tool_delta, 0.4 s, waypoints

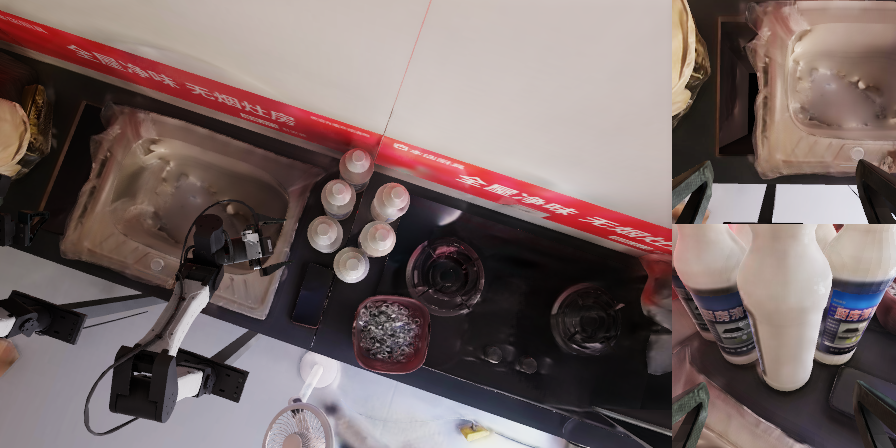R -126 999 61, 92 33 20, 21 1 -98, 98. L -639 828 115, 13 89 43, 95 1 -30, 98. Camera 1123, 0 99 10, 100 0 0

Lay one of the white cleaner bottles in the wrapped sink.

R524500596499504500500
